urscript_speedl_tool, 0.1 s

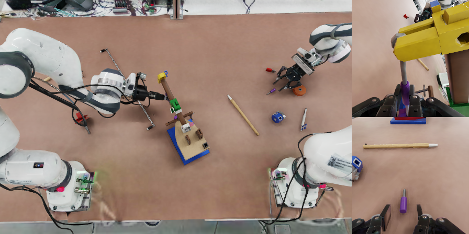R 548 1014 546, -66 63 -42, -54 0 84, 42. L -44 929 435, 94 35 -4, 29 -83 -48, 13. Camera 1042, -1 94 34, 100 1 0

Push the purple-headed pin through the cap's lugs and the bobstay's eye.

speedl(in_tool([-0.001, 0.001, 0.023, 0.00, 0.00, 0.00]), a=5) # right
rq_move(131) # right
speedl(in_tool([0.000, 0.000, 0.000, 0.00, 0.00, 0.00]), a=5) # left
rq_move(255) # left
